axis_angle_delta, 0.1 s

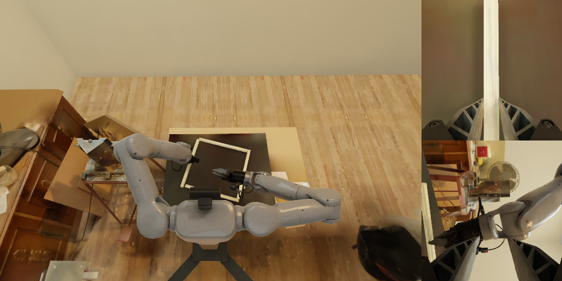R 261 -37 296, 26 97 1, 0 -1 100, 32. L 395 111 113, 23 -7 -97, -27 -96 1, 16. Camera -155 -25 1392, 48 1 -88, 0 -100 -1

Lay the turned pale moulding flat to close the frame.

right position: 0.0 0.0 0.0; gripper: 3.3
left position: 0.3 0.0 -0.7; gripper: 0.0
